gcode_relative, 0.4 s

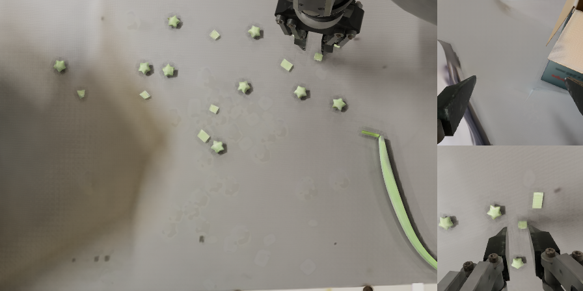R 452 -241 26, -1 -1 -100, -23 -97 1, 22. L 289 580 254, 71 -39 -59, -47 -88 1, 88. Camera 146 -197 857, 21 8 -97, 3 -100 -8

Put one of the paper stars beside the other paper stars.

T1 G91 G1 X9.9 Y9.6 Z2.6 A0.4 B-0.3 C0.6 S24.1
